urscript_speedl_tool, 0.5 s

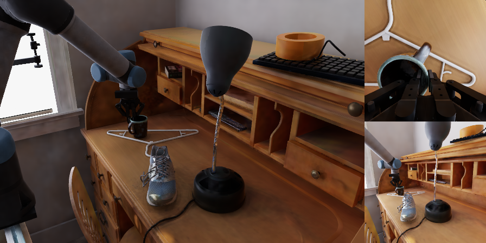R -224 541 1226, 1 100 0, -100 1 -2, 10. Camera 622, 0 41 91, 100 0 0

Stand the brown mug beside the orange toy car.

speedl(in_tool([0.085, -0.066, -0.160, -0.02, -0.28, 0.03]), a=5)
rq_move(255)
